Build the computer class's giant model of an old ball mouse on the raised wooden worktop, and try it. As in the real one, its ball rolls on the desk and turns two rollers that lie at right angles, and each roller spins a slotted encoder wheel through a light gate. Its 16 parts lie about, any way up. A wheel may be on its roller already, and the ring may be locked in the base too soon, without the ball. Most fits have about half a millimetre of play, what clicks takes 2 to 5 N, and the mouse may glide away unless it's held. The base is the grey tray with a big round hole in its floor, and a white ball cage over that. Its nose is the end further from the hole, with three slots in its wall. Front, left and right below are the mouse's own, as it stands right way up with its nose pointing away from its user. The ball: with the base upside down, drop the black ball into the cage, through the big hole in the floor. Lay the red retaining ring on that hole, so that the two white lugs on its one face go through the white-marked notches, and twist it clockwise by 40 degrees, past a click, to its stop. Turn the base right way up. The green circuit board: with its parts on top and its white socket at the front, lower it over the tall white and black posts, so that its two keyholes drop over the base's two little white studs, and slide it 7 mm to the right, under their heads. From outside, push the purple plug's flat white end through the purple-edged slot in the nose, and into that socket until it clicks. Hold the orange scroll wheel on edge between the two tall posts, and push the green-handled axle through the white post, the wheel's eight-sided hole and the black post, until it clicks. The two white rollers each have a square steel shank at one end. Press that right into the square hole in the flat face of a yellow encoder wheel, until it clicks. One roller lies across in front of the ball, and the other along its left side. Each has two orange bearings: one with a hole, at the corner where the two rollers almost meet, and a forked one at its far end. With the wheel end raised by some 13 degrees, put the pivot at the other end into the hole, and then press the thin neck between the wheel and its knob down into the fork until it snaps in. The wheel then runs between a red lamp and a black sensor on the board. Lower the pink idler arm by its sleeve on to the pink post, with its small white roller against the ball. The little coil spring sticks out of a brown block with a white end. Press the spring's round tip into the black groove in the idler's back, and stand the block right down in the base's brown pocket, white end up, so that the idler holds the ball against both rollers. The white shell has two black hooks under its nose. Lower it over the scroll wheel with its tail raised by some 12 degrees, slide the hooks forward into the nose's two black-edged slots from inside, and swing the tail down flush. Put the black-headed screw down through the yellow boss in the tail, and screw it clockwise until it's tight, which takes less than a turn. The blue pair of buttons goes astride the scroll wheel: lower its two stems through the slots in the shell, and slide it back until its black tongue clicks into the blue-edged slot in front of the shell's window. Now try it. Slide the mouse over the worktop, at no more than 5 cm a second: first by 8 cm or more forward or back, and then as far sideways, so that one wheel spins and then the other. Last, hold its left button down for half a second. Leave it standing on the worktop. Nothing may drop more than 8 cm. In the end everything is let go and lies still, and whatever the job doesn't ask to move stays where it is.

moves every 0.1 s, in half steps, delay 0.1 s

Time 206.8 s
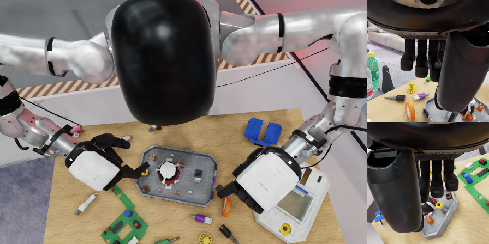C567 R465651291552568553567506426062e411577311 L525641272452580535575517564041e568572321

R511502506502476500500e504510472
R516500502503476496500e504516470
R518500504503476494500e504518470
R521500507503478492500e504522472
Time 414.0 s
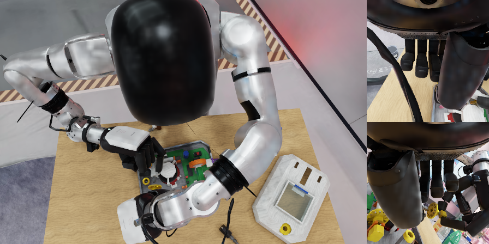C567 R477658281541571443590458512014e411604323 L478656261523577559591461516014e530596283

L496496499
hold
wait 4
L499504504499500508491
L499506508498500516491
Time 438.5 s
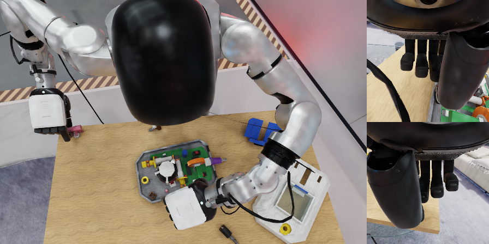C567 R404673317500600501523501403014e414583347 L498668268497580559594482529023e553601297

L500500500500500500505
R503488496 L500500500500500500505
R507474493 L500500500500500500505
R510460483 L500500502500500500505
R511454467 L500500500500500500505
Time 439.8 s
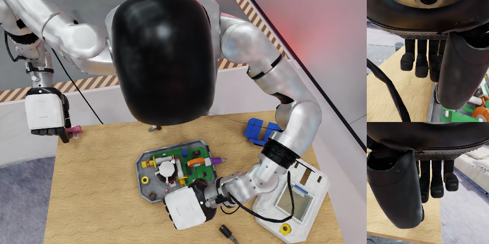C567 R407666314500600501524501403014e415576346 L498667268497581559594482529024e553601297

L500502500500500500505
L500500500500500500505
L500500500500500500505
R517498476504498486492 L500502500500500500505
R537496453510498473492 L500500500500500500505
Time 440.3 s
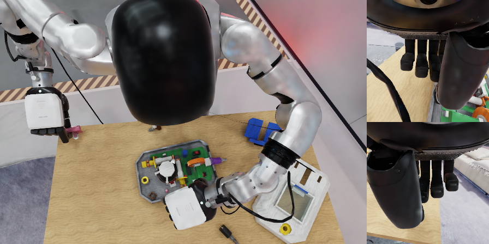C567 R407666314501600501524501403014e414576346 L498667268497581559594482529024e553601297

R537496455510498471492 L500500500500500500505
R542494447506500469492 L500500500500500500505
R546494444509498465492 L500500500500500500505
R537494453508498473492 L500500500500500500505
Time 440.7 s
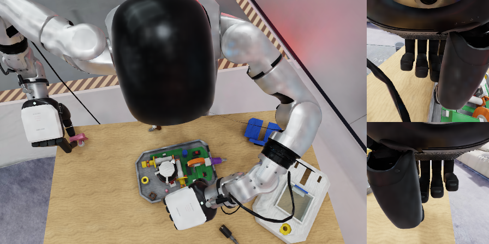C567 R413665305517598507527502404014e411575338 L498668268497581559594482529024e553601297

R539492449508500471492 L500500500500500500505
R542492443509500467492 L500500500500500500505
R537494449508500471492 L500500500500500500505
R538490447506500471492 L494488503491504505507
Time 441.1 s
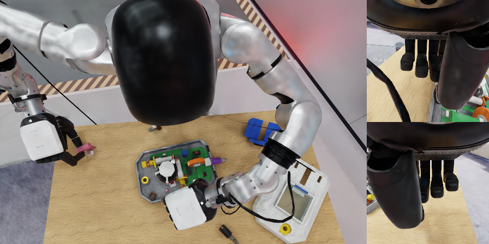C567 R420664297534593514529503404014e408577330 L498668268497581559594482529024e554601297

R545490442507500467492 L487474504482508510507
R540492447506500471492 L488472502481508509506
R537492451508500471492 L482468499478510511507
R540490447511500467492 L482466501476510513507
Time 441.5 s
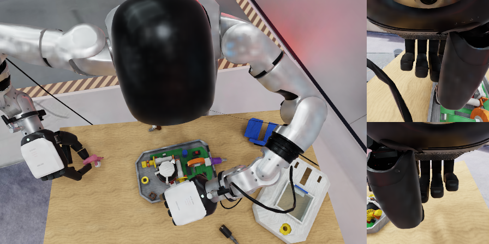C567 R427663288549585518531502405014e407582321 L496664269495585553596489527026e556600300

R537492455508498471492 L486472502480508511506
R534492460512500471492 L484470502478508511507
R538496461516498470492 L480468501476510513507
R533492464512498475492 L488476500481508509506
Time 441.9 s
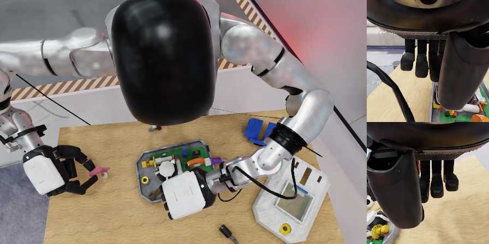C567 R434662278563574522532500405014e408589315 L494660270492590543597498522029e559598303

R529496478515494482492 L484476502478510513505
R539492469512486484492 L481478503474512514505
R550484448508482485492 L481476505469512516505
R546486458510480489492 L477476505468514516505
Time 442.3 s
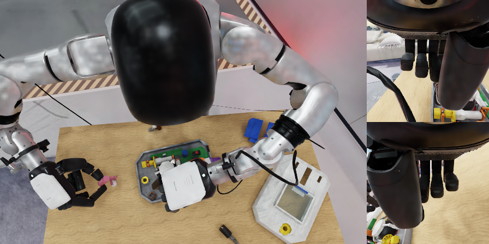C567 R442662272571563530536503407014e410598313 L491656271486594531598509516029e561598306

R541486467510476501492 L478478501468512516505
R539484467507474507492 L477478503468514516505
R536482475504468517492 L479480503468514516505
R539480479501464518492 L479480505468514516505
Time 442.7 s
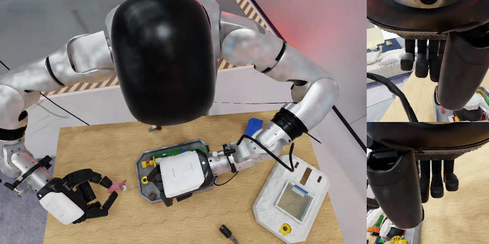C567 R449661268566560545549511414014e412600308 L487653272479596515598521506029e563598309

R539480483501462524492 L479480507467514518505
R541480483500462526492 L479480507467514518505
R539478481498460526492 L477480509467514518505
R537478483500460526492 L476480511469514516505
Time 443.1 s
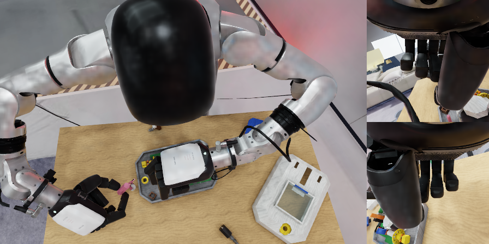C567 R456660268545566560565521427014e413598302 L484650272469595499595531494029e563600312

R535478483500462526492 L476482511469514516505
R534478485500462528492 L478486513469514516505e494526515
R534480485498462528492 L484494512480510511505e494522513
R533478482498462528492 L493496507489506505505
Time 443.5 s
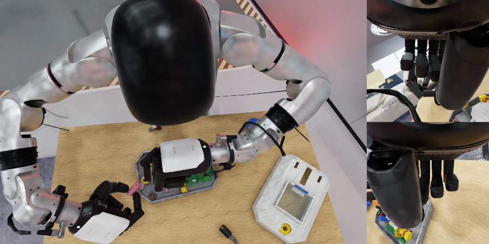C567 R463658267520568570577534446014e417601296 L480647273459590486591538481029e563603314

R529478480498464526492 L498496502496502501505
R525478481497470522492 L497500506500502500505
R517480482496476518492 L497500508502502500505
R509480481494486511492 L497502508502502500505
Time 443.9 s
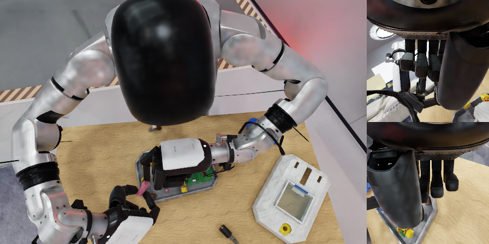C567 R469658267494567574581547464014e425605287 L480646273458589483590538479029e562604314

R511478477493488507492 L497502508502500500505
R514476476493488507492 L497500506502500500505
R522474475493484507492 L497500506500500500505
R520474474493482509492 L499502504500500500505
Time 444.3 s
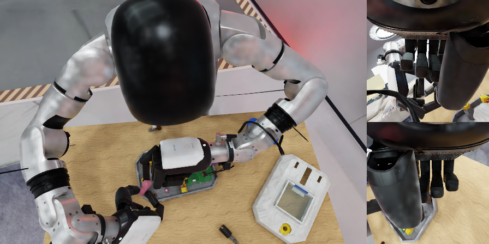C567 R470657267484565574580553472014e429605284 L480646273458589483590538478029e562604314

R515476476491486507492 L502502500500500500505
R509478477492492503492 L502502500500500500505
R507478477490496499492 L502502500500500500505
R510476475490498497492 L502502500500500500505
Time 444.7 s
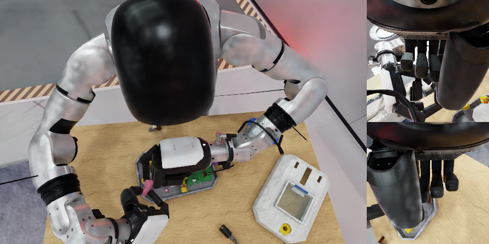C567 R472657267475563574579557478014e433606281 L480646274458589484590538479029e562604314

R510474475488498496492 L500502500500500500505
R510474475488498496492 L500502500500500500505
R510474475488498496492 L500500500500500500505
R505480480490498497492 L500500500500500500505
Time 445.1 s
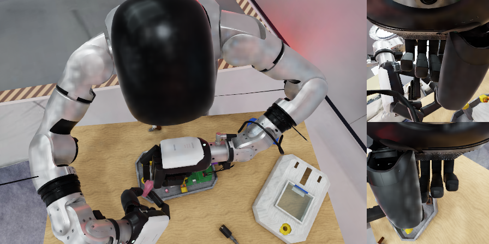C567 R472656266475564573579557477014e434605281 L480646274458589483590538478029e562604314

R504488488494500497492 L500498500500500500505
R503492492 L500500500500500500505
R501496494 L500500500500500500505
L500498500500500500505
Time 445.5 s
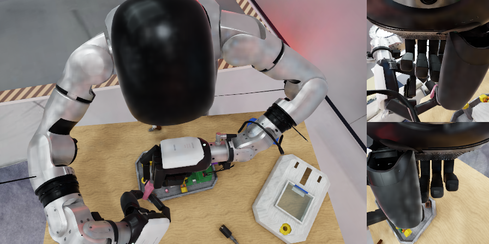C567 R473654264475566571580555476014e434604280 L480646274458589483590538479029e562604314

L500500500500500500505
L500500500500500500505
L500500500500500500505
L493504493500498500508
L488508488498498502508
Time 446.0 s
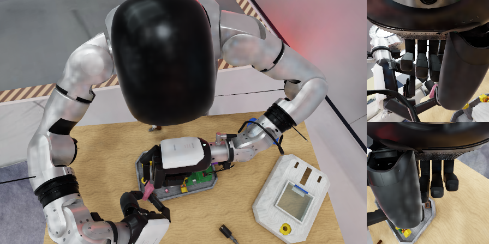C567 R473654264476566571580555476014e434604280 L480646274458589484590538479030e562604314

L490510488498496500507
L494512487
L494510487
L491510489
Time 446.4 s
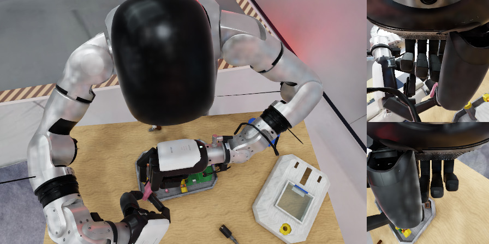C567 R473654264476566571580555476014e434604280 L478648272458589482590539480033e561606314

L494512487
L491512489
L493510491
L495506493
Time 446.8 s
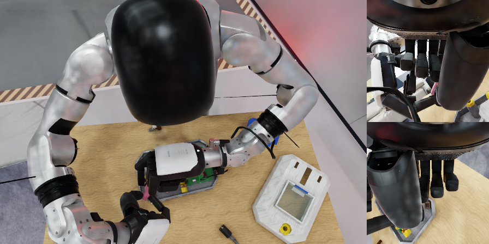C567 R473654264476566571580555476014e434604280 L476649270458589482590539480033e559608313

L499504496
L498500498498500502464
L498500500498500502464
L498498500500500502488
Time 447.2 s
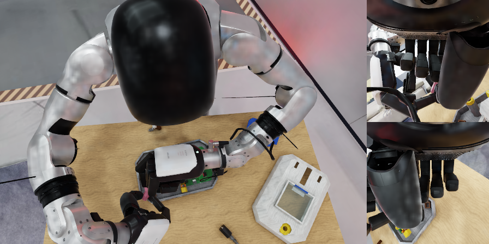C567 R473654264476567571580555476015e434604280 L476650270458589482590538480016e559608312

L498500500500500500490
L498500500500500500490
L498498500500500500490
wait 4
R502500500500500500514
hold
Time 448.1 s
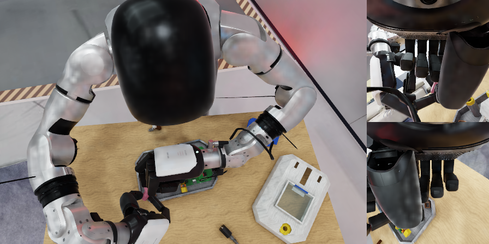C567 R473654264475566571580555476015e434604280 L476650270458589482590538480016e559608312

R502500500500500500514
R502500502500500500506
R502500502500498500505
hold
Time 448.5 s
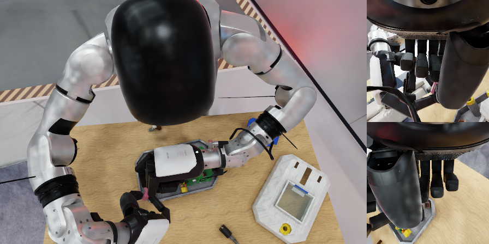C567 R473654264475566571580555476018e434604280 L476650270458589482590538480016e559608312

hold
R500500500500500500517
R500500500500500500517
R500500500500500500511
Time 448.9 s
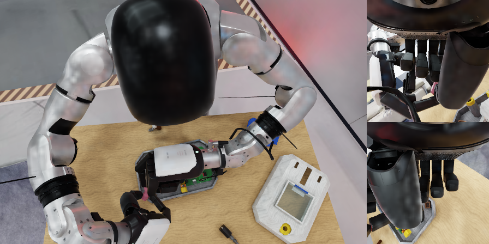C567 R473654264475567570580555476026e434604280 L476650270458589482590538480016e559608312

R500500500500500500506
R498500500500500500505
R498500500500500500505
R492502485
R486506470
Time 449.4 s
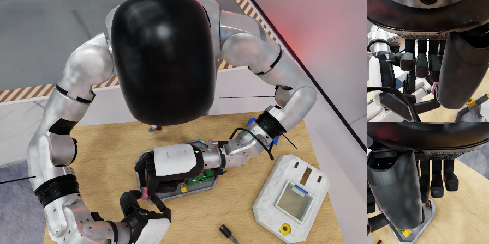C567 R473654264475567570580555476030e434604280 L476650270458589482590539480015e559608312

R472508468500498498500 L517502494512490498490
R457510478498494498500 L531502492525480497490
R437504505495488495500 L537502493531474496490
R428498524489482490500 L533500495529474498490
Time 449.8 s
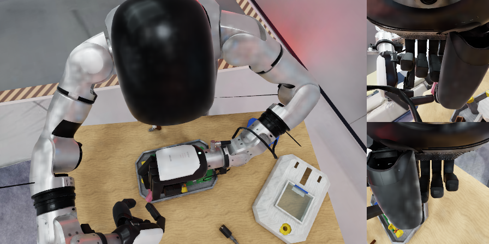C567 R468655259475568569581553477030e436603278 L479650269460591486592538490015e560607313

R438492528490482488500 L525498495523480497490
R447490531488478484500e447480531 L521498495523480497490
R443490532488478482500e451476532 L519500495525478497490
R442494536492480487500 L517502496522480499490
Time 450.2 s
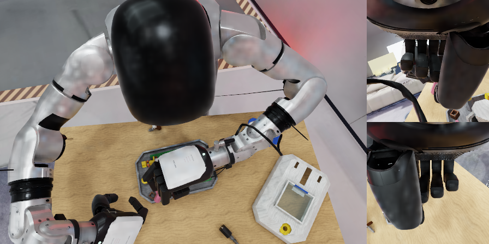C567 R456654263473574562586547481030e428601283 L484650268463593495593537507015e562604315

R460500543492476485500 L512504498523478497490
R461500545488472484500 L510506499527476496490
R479500552486466484500 L506508501531472496490
R505500551484462482500 L504508503531472496490
